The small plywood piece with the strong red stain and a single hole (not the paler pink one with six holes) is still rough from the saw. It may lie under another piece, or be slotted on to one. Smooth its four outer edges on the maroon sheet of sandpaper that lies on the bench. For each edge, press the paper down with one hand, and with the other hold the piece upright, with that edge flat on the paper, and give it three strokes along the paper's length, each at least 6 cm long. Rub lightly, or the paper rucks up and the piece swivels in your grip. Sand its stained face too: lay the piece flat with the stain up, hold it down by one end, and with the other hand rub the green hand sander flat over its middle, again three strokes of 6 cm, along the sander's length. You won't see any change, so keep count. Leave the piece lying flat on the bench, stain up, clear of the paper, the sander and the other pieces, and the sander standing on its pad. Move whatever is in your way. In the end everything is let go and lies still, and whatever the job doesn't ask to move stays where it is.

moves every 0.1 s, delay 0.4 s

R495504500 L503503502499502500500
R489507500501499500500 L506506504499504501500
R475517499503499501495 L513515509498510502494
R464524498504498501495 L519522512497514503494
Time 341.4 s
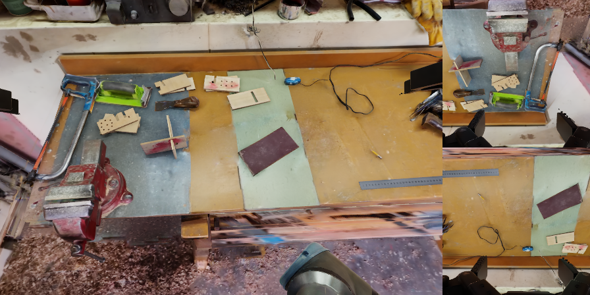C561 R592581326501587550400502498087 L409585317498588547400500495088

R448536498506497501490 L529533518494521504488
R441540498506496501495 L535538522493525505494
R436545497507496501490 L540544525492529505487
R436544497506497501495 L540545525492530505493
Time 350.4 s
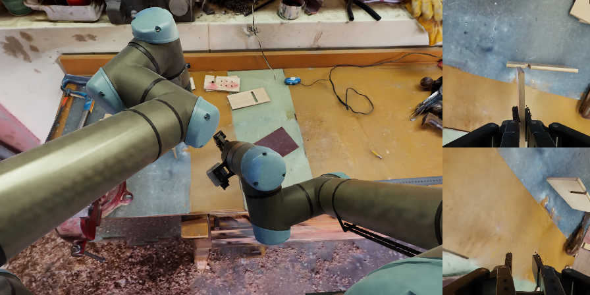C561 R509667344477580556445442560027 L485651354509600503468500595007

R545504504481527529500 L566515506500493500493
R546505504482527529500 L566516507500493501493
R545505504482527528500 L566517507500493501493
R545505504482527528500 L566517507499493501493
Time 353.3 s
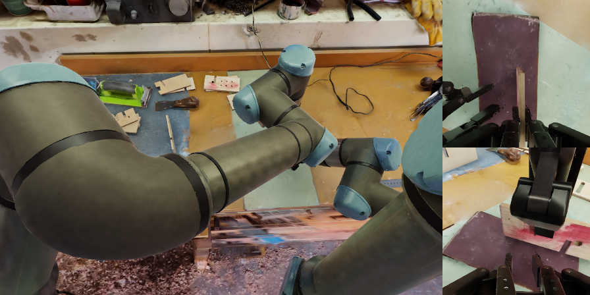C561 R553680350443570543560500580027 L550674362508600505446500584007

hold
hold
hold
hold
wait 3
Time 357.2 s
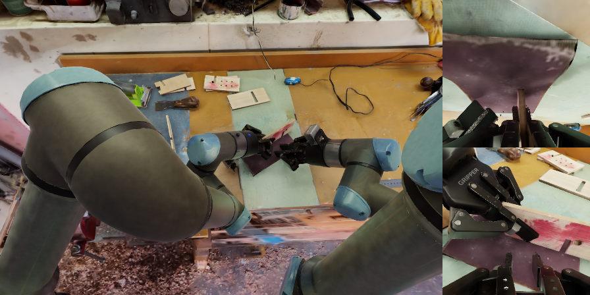C561 R553681350443570543560500580027 L547679360569557545446500584007

R500501500
hold
hold
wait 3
R500501500
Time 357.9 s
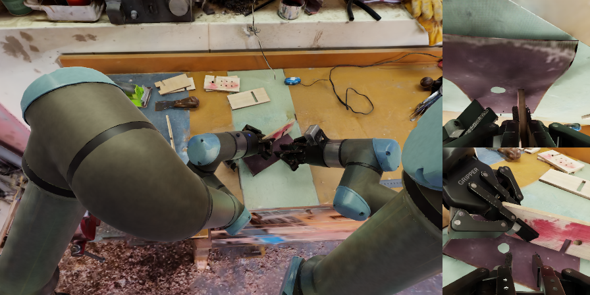C561 R553681350443570543560500580027 L547679360569557545446500584007

hold
hold
hold
hold
hold
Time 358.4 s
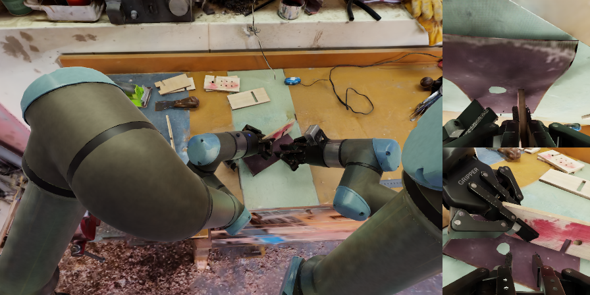C561 R553681350443570543560500580027 L547679360569557545446500584007

R500501500
hold
hold
hold
hold
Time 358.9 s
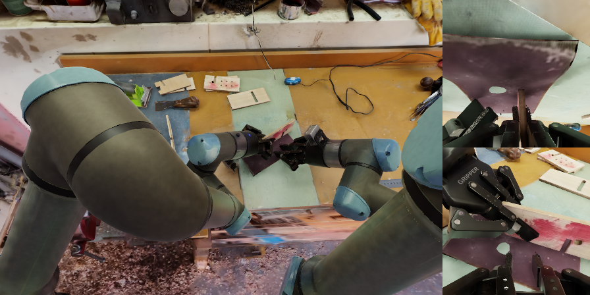C561 R553681350443570543560500580027 L547679360569557545446500584007

hold
R500501500
hold
hold
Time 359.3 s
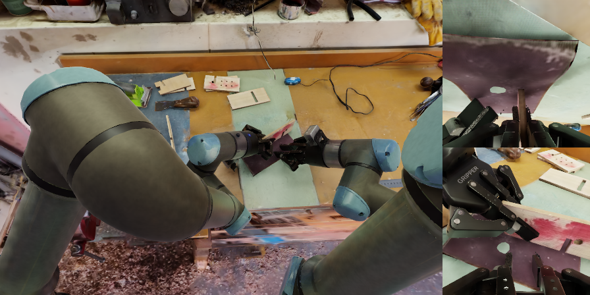C561 R553682350443570543560500580027 L547679360569557545446500584007

hold
hold
hold
R500501500
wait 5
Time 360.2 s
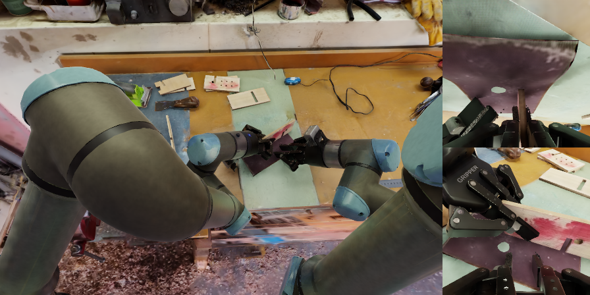C561 R553682350443570543560500580027 L547679360569557545446500584007

R500501500
hold
hold
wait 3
R500501500
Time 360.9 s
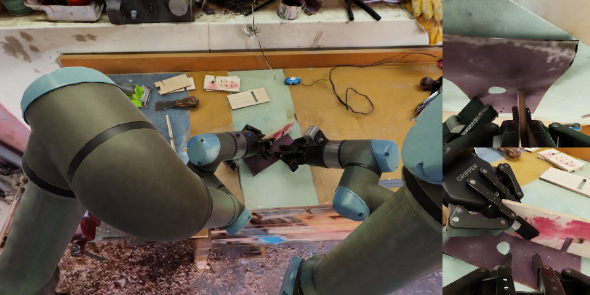C561 R553682350443570543560500580027 L547679360569557545446500584007

hold
hold
hold
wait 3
R500501500
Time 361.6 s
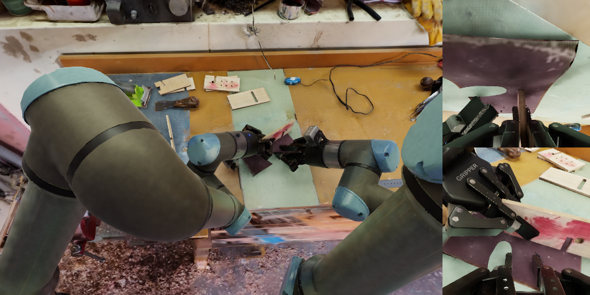C561 R553683350443570543560500580028 L547679360569557545446500584007

hold
hold
hold
hold
hold
hold
R500501500
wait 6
L495500497
L490500493
L485501490
L484501490
L484501491
L484501491
L484501491
L484501491
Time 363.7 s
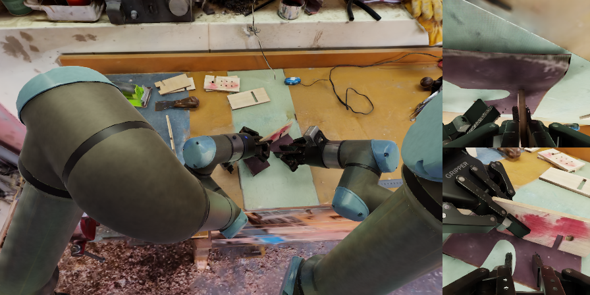C561 R553683350443570543560500580028 L544679358569557545446500584007

L484501490
L484501490
L484501490
L484501491
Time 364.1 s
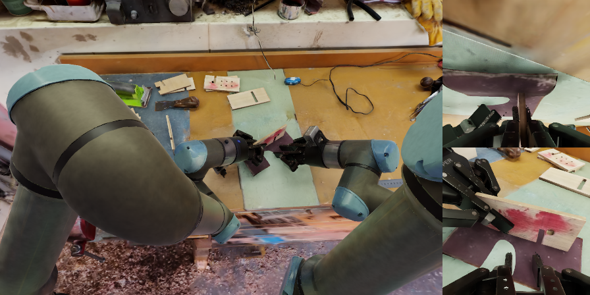C561 R553683350443570543560500580028 L539679355569557545446500584007

L484501491
L484501491
L489498494
L494495497
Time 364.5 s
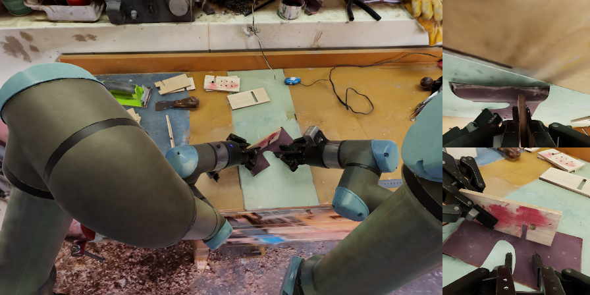C561 R553683350443570543560500580028 L534679351569557545446500584007

L518495513
L538496526
L552497534
L547500530
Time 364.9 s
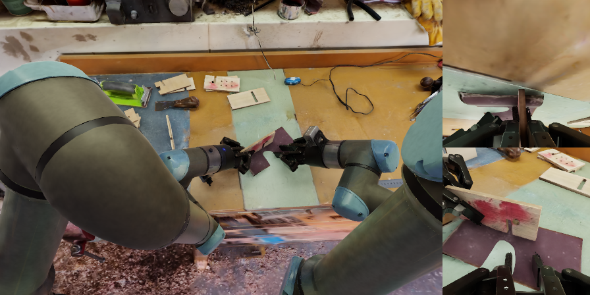C561 R553683350443570543560500580028 L530679349569557544446500584007

L529502518
L512504508
L495504496
L490501493
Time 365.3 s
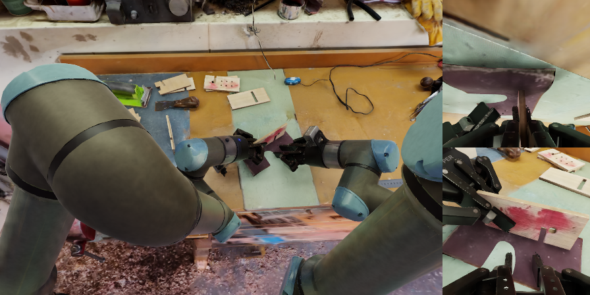C561 R553683350443570543560500580028 L542678357569557545446500584007

L485501490
L484501491
L484501491
L484501491
